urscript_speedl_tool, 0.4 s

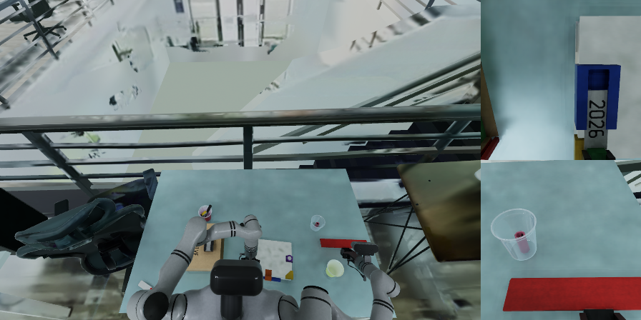R 491 1176 347, 1 81 59, 100 1 -4, 35. L 11 1161 270, -3 97 -25, 99 0 -13, 20. Camera 1233, -2 78 62, 100 3 0

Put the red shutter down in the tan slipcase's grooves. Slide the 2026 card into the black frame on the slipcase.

speedl(in_tool([0.082, -0.018, -0.084, 0.00, -0.05, 0.07]), a=5) # right
rq_move(255) # right
speedl(in_tool([-0.054, 0.001, 0.011, 0.00, 0.00, 0.00]), a=5) # left
rq_move(185) # left
